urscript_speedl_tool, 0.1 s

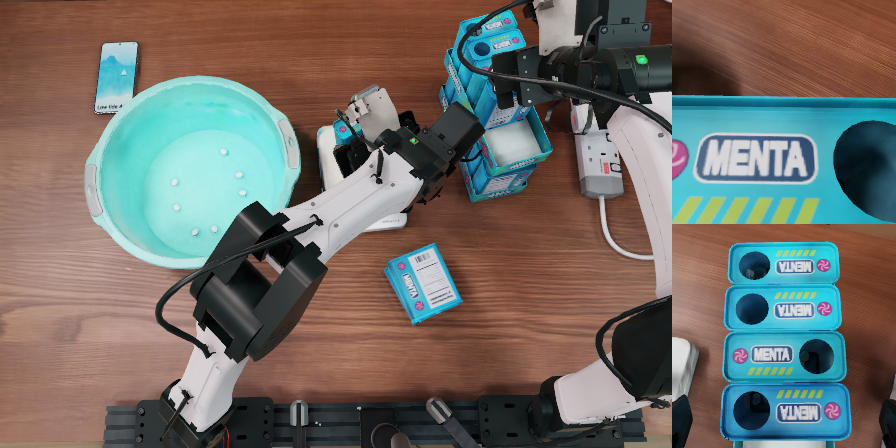R 241 663 427, -17 80 57, 96 1 28, 88. L 30 790 387, -37 67 64, 86 -1 51, 80. Camera 903, -2 95 30, 100 2 0

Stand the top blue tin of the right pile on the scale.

speedl(in_tool([0.000, 0.000, 0.000, 0.00, 0.00, 0.00]), a=5) # right
rq_move(0) # right
speedl(in_tool([-0.017, 0.001, 0.014, 0.01, 0.05, -0.03]), a=5) # left
rq_move(144) # left
